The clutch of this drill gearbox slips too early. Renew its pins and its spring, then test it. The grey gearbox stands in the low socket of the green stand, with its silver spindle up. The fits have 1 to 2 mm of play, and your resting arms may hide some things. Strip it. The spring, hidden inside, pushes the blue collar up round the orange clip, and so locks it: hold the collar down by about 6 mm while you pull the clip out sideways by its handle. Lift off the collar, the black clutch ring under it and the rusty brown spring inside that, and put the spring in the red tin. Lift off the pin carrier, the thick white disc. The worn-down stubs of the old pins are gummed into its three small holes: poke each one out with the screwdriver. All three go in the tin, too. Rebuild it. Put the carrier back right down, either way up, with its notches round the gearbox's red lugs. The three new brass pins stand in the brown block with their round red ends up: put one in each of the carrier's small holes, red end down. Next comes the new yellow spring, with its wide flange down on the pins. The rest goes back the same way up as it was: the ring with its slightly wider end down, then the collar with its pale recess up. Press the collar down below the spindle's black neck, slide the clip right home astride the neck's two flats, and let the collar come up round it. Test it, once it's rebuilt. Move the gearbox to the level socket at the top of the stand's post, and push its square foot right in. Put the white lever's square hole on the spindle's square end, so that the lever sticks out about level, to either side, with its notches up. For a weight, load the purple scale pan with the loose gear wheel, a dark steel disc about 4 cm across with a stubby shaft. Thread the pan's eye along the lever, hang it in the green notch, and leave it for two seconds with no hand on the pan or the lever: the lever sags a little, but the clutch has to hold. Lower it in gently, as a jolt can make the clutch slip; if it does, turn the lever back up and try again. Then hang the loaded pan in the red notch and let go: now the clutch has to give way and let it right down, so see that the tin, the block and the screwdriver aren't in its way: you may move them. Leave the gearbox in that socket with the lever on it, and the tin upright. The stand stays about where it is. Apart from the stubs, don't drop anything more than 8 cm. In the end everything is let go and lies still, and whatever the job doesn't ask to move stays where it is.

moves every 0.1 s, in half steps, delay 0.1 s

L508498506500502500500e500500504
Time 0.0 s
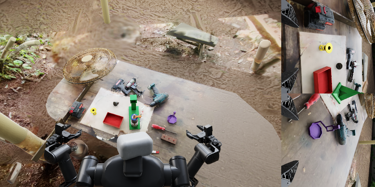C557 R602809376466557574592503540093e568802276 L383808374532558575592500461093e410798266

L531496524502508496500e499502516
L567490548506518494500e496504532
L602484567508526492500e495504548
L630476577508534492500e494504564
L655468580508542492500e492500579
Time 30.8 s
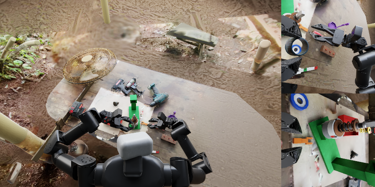C557 R520828391429564528537500593031e597787295 L490788367577564501502500400046e381762316

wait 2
L500518506500498500490e500506494
L503566518500490498490e499522478
L505632520498484498490e498540458
L502682500494482500490e499548442
L496698470492484500490e498546436
L493676448492488502490e497536438
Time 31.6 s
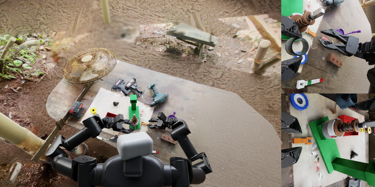C557 R520828391429564528537500593031e597787295 L491813372577563512513503401046e380768309

L493622450492492502490e498522458
L498552472e499510482
L498514492
hold
hold
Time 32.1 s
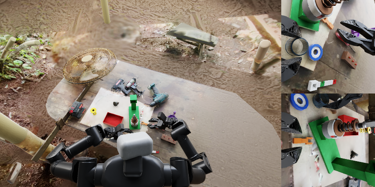C557 R520828391429564528537500593031e597787295 L490833365576564514518500402046e380772301

hold
L500504500
L500508500
L500510500
L502512498
L504512496
L504512494
L504512496
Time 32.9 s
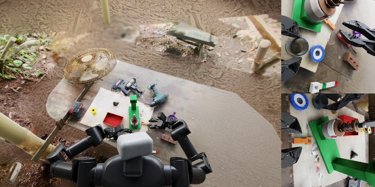C557 R520828391429564528537500593031e597787295 L490835366576564514519500402046e380773300

L502512496
L500516494
L500500500500500500490
hold
hold
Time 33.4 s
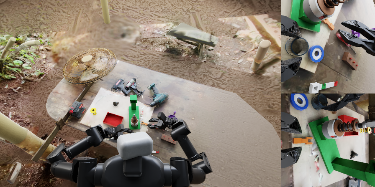C557 R520828391429564528537500593031e597787295 L490835366576563515518501402046e381773300

hold
hold
L500502500500500500518
L500502500500500500518
L500502500500500500516
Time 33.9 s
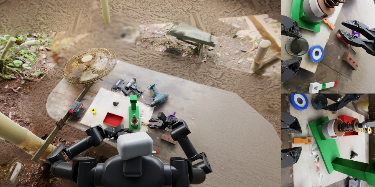C557 R520828391429564528537500593031e597787295 L490835366576563515518501402051e381773300

L500500500500500500507
hold
hold
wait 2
L490460497
L480422495
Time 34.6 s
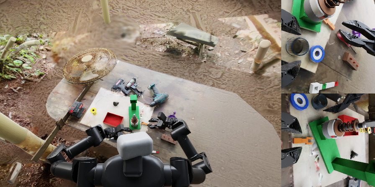C557 R520828391429564528537500593031e597787295 L490834365576563514518500402062e380773300

L474422503504500500487
L476448503504500500487
L489462523502500500490
L503460546
L508440574500508504500
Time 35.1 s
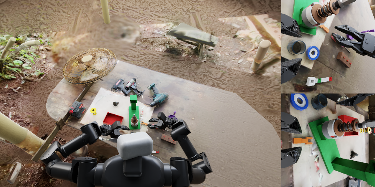C557 R520828391429564528537500593031e597787295 L485821367576563514518500402050e376766302

L505426586500514508500
L503414598502518508500
L501418592501520510500
L503450562502512508500
L510480530
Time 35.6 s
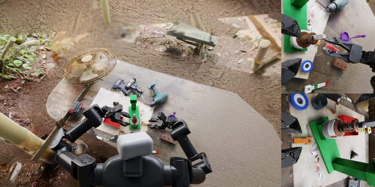C557 R520828391429564528537500593031e597787295 L485804387572569503505500400050e385763321

L510504505
L508502506
L508500506500502500500
L508500508500504500500
L510500507
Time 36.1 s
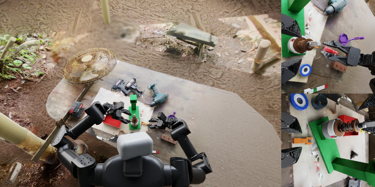C557 R520828391429564528537500593031e597787295 L487803390572570503503500400050e388762325

L510502505500502502500
L510500505
L510500505
L508500506498502500500
L508502506
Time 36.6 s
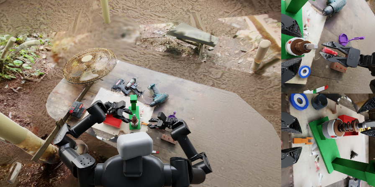C557 R520828391429564528537500593031e597787295 L489803391571570502502500400050e390762327

L506500506
L504500502
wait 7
L504502500
L506506500
L508508500
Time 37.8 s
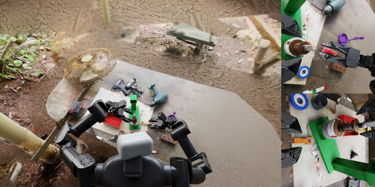C557 R520828391429564528537500593031e597787295 L490804392571570501501500400050e391762328

L506508500
L506508498
L506510500
L508510500
L508510500
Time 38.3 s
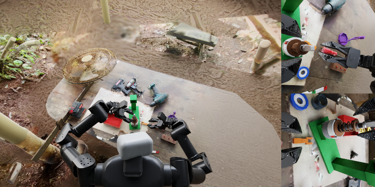C557 R520828391429564528537500593031e597787295 L492805392571570501501500400050e392763329

L506510500
L506510500
L506510500
L506508498
L504506498500502500460
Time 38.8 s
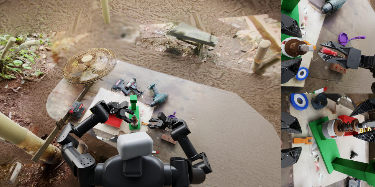C557 R520828391429564528537500593031e597787295 L493807392571570501501500400050e393764329

L502504500500502500460
L500502500500500500460
L500500500500498502468
L500500500500500502468
L500500500500500500468
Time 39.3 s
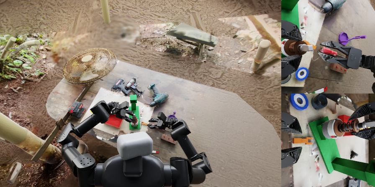C557 R520828391429564528537500593031e597787295 L494808392571571500501500400033e394764329

hold
hold
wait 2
L498492500
L498482500
L500462500
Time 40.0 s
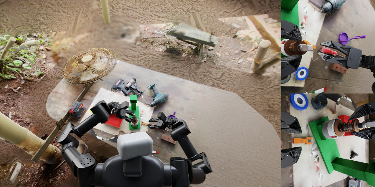C557 R520828391429564528537500593031e597787295 L494807392571571500501500400033e394763329

L500444500
L500430502
L500422502
L502420502
L504418502
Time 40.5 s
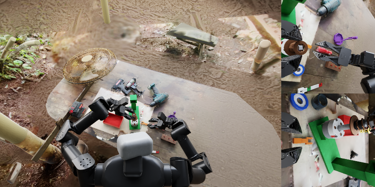C557 R520828391429564528537500593031e597787295 L493793392571571500501499400033e393758332

L502420502
L502420502
L480428501
L458434500
L442440503
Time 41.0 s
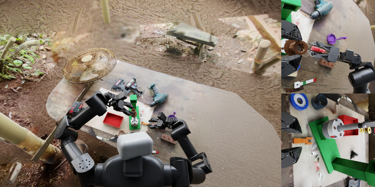C557 R520828391429564528537500593031e597787295 L491775391571571499500499400033e393750336

L442440503
L466462504
L488484505
hold
hold
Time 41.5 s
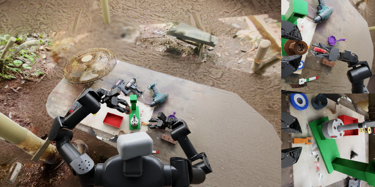C557 R520828391429564528537500593031e597787295 L483766392571571500501500400033e388746333

L494512504500498500490e496506494
L479550519500492498490e485522479
L458604532500484498490e472542457
L436648534496478498490e463552438
L423674522496476498490e460552426
L414680507494474502490e460544420
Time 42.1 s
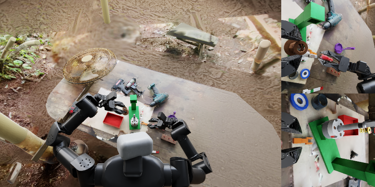C557 R520828391429564528537500593031e597787295 L474787399572569510512502401033e383753325

L415668489494476504490e466532426
L429634482496482504490e473520437
L451586481496488502490e482508459
L477536489498494502490e491502482
L494510496
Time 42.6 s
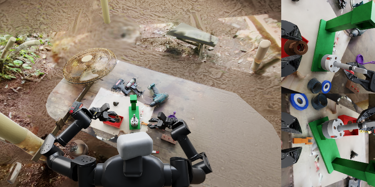C557 R520828391429564528537500593031e597787295 L458818397568570520528500404033e376759311

hold
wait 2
L500506500
L498514500
L500510500
L500512498
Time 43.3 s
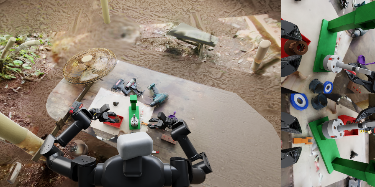C557 R520828391429564528537500593031e597787295 L457820397568571520528500404033e376759310

L502514500
L500518500
L500516498
L500514498
L502512498
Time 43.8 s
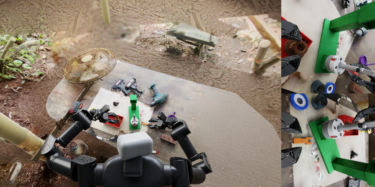C557 R520828391429564528537500593031e597787295 L457823397568571520528500404033e376760310

L502512500
L502512500
L500512500
L500512498
L500512498
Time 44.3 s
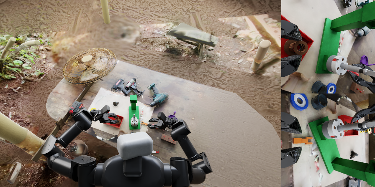C557 R520828391429564528537500593031e597787295 L457825397568571520528500404033e377761310

L502514498
L502512500
L502512500
L500512500
L500508498
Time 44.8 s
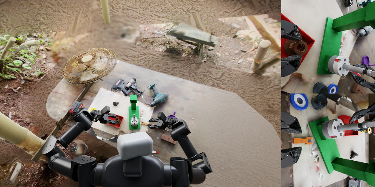C557 R520828391429564528537500593031e597787295 L458827397568571520528500404033e377762310

L500504498
hold
hold
L500502500500500500514
L502502500500500500514
L500502500500500500512
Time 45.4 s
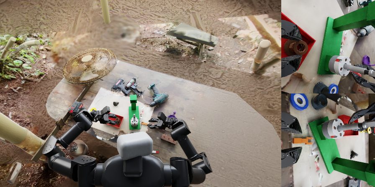C557 R520828391429564528537500593031e597787295 L457828397568571520528500404036e377762310

L500502498500500500505
hold
hold
hold
hold
L500454500500500500535
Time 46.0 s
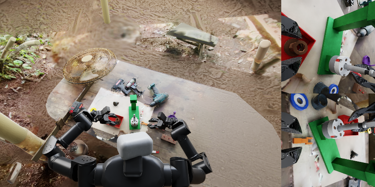C557 R520828391429564528537500593031e597787295 L457828397568571520528500404045e377762310

L500410500498500500535
L500424508502502500527
L500468508504502500510
hold
hold
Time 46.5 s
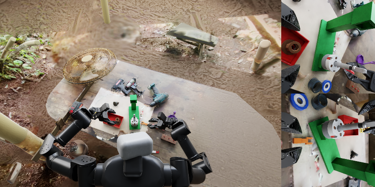C557 R520828391429564528537500593031e597787295 L458817397568571520528500404080e376759311

hold
L510498503500504496500e506506506
L539494512501514488500e523522521
L573490520503526480500e546542540
L599492515503536476500e569554554
L610498502501544476500e585558561
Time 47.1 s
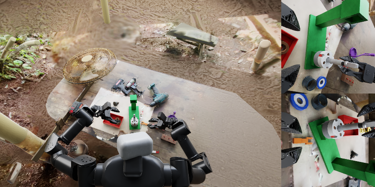C557 R520828391429564528537500593031e597787295 L468815399577564510513500401080e382764315

L607508484499550480500e596552563
L595516471499548486500e595542555
L574518468500540492500e580530542
L547512477500526496500e553516525
L520504495500510498500e523504513
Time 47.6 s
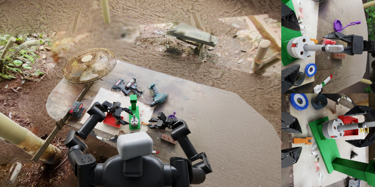C557 R520828391429564528537500593031e597787295 L490818392581554478473500404080e402774327

L504500502
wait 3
L504500502
L506504500
L510506497
L510506497
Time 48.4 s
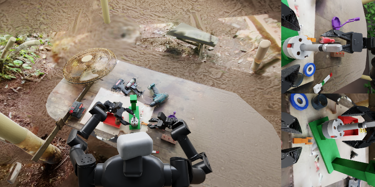C557 R520828391429564528537500593031e597787295 L491819392581553476471501404080e404775329

L510506497
L510508497
L510508497
L508508496
L508508496
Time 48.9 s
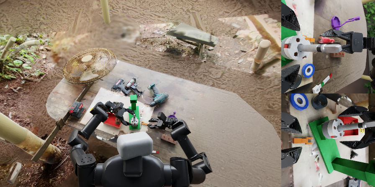C557 R520828391429564528537500593031e597787295 L494820392581553476471501404080e405775329

L510508495
L512508495
L508506498
L504504498498500500460
L502502500498500500460
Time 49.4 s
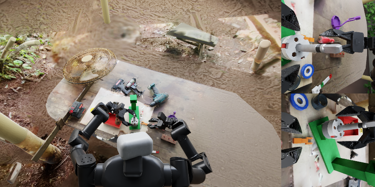C557 R520828391429564528537500593031e597787295 L495821391581553476471501404077e406776329

L502502500500500500460
L502502500500500500460
L502502500500500500460
L502502498500500500460
L502502498
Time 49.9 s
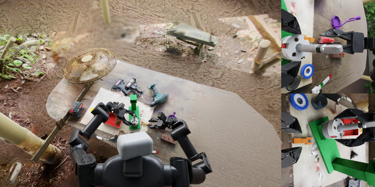C557 R520828391429564528537500593031e597787295 L495821391581553476471500404063e406776329

L500502500
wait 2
L502494500
L502484498
L500464500
L500448502
L500432502
L500428502
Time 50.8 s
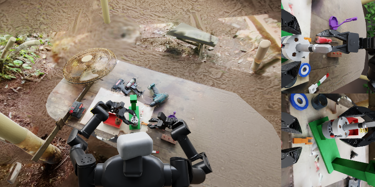C557 R520828391429564528537500593031e597787295 L495815391581553475471499404063e404774329

L500424502
L500424502
L500424502
L500424502
L500424502
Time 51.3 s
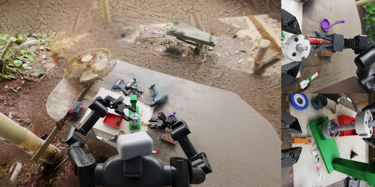C557 R520828391429564528537500593031e597787295 L495797391581553475471499404063e401769332

L500424502
L466430508
L433436516
L415440525
L417438525
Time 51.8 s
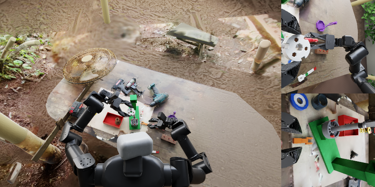C557 R520828391429564528537500593031e597787295 L487781392581553474470499405063e397762333

L451462515
L482484509e488484499
Le494492500
hold
hold
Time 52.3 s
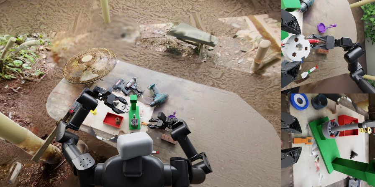C557 R520828391429564528537500593031e597787295 L479775394581553475471500404063e393758333

hold
L492510506498494498490e496506492
L477544519492482492490e489524477
L452590533485468487490e479546453
L420634540479454485490e472558431
L394660536475444485490e465558416
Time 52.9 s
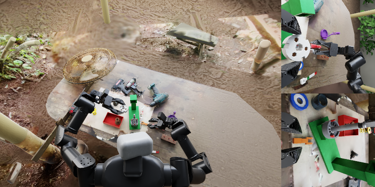C557 R520828391429564528537500593031e597787295 L473787400588546486487496401063e391763327

L375670523475440491490e465550410
L370662505478444497490e469538414
L385632492482456501490e476524429
L423584488488472501490e486512457
L468532494496488500490e493504482
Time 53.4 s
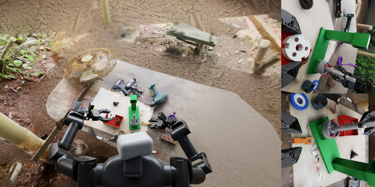C557 R520828391429564528537500593031e597787295 L445823404589542519530479407063e384773308

L492506498
hold
hold
hold
R500500500500500500527
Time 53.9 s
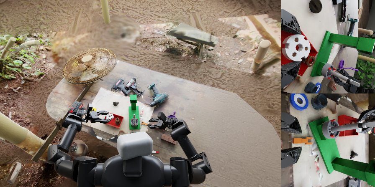C557 R520828391429564528537500593031e597787295 L443825403588543522533478408063e383773306

R500500500500500500527
R500500500500500500521
R500500500500500500508
hold
hold
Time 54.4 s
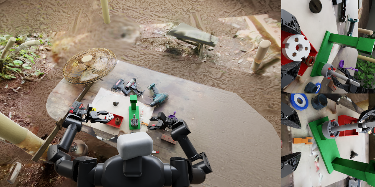C557 R520828391429564528537500593058e597787295 L443825403588543522533478408063e383773306

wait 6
R502496508506498496500e504496504
R508490528519494487500e513486511
R513476551539488474500e525472523
R516460567556480461500e536458530
R512442569569470452500e544444536
